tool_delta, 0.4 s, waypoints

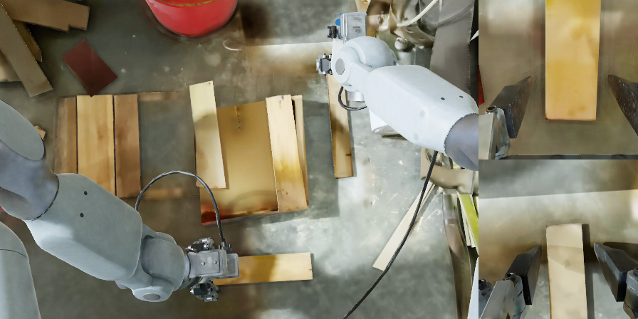R 203 1310 472, -1 94 34, 100 -1 5, 50. L -40 1301 46, 30 95 2, 9 -1 -100, 69. Camera 1330, 0 98 20, 100 0 0

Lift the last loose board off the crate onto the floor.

R505490459501500500526 L506460460506500477499
